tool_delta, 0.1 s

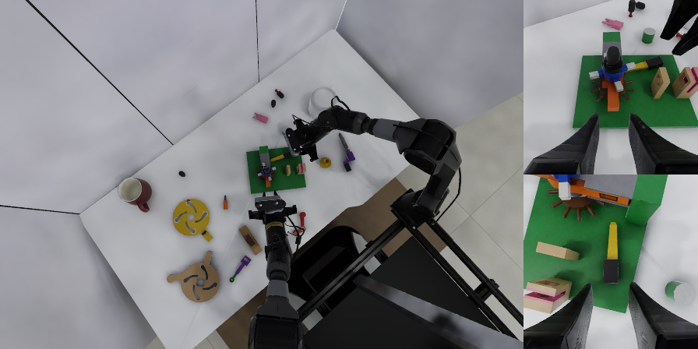R 113 950 280, -38 91 -15, -37 0 93, 33. L 26 923 116, -9 62 78, 99 -1 12, 28. Camera 1022, 0 98 20, 100 0 0

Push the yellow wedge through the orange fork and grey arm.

R501500506500500500499 L500500500500500500501
